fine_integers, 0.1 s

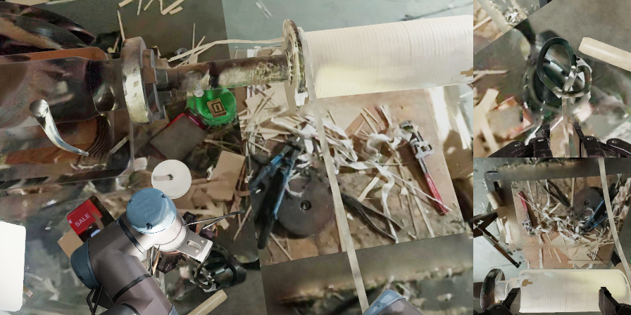R 372 -463 442, 50 -1 -87, 2 100 0, 88. L 318 94 56, -5 -7 -100, -83 56 0, 28. Camera 123 -5 1153, 34 -4 -94, -11 -99 0
37245,-46255,44213,248,26162,-122,8759,31832,9409,5629,14358,-27000,601,2801

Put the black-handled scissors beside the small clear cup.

37245,-46255,44217,248,26161,-123,8760,30863,9434,2586,14659,-26739,726,2799
